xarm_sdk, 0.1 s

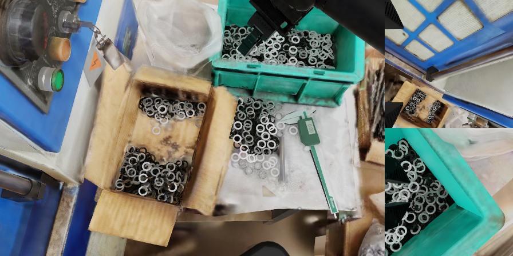R 566 -380 56, 18 7 -98, 26 -96 -2, 32. L 271 234 549, 59 -10 -80, -14 -99 2, 108. Camera 210 -10 930, 27 -16 -95, -51 -86 0
right.set_servo_cartesian([566.2, -380.1, 55.6, -178.7, -10.8, 15.1])
right.set_gripper_position(253)
left.set_servo_cartesian([270.9, 234.2, 548.5, 178.7, -36.4, -7.4])
left.set_gripper_position(850)

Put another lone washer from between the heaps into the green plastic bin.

right.set_servo_cartesian([566.4, -381.1, 95.1, -178.7, -12.9, 14.5])
right.set_gripper_position(267)
